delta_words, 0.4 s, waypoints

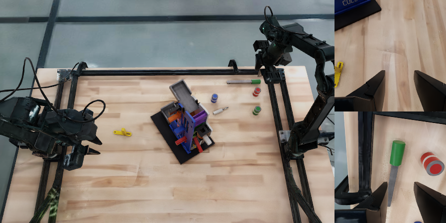R 364 947 627, -14 99 2, 13 4 -99, 28. L -228 817 263, 57 81 -13, -2 -14 -99, 30. Camera 1041, -1 90 43, 100 1 0

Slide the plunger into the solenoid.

R right 28 down 14 away 6 tipnear 2 cw 6 tipleft 5 open 1 L right 0 open 1
